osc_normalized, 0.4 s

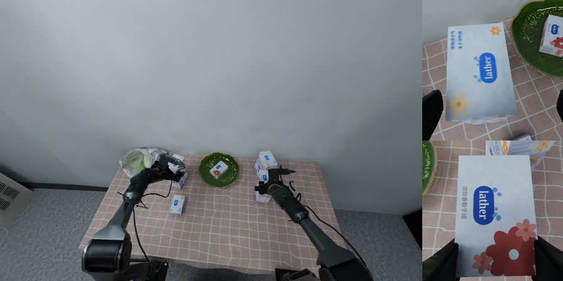R 358 -220 178, 57 -4 -82, 3 -100 7, 54. L 392 241 212, 63 -27 -73, -39 -92 0, 99. Camera -43 29 962, 65 4 -76, 7 -100 1

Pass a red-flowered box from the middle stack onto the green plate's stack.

[-0.006, 0.168, 0.025, -0.101, -0.063, 0.360, 0.74, -0.064, -0.222, 0.078, 0.111, -0.092, -0.393, -0.99]
